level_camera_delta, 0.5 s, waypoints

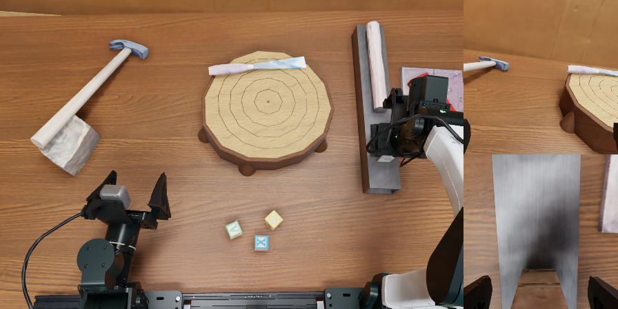R 343 810 306, 5 97 25, 100 -4 -6, 66. L -187 721 204, 13 11 99, 98 -19 -11, 98. Camera 900, -1 94 33, 100 1 0

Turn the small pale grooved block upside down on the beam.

R497496486547497502499 L500500500
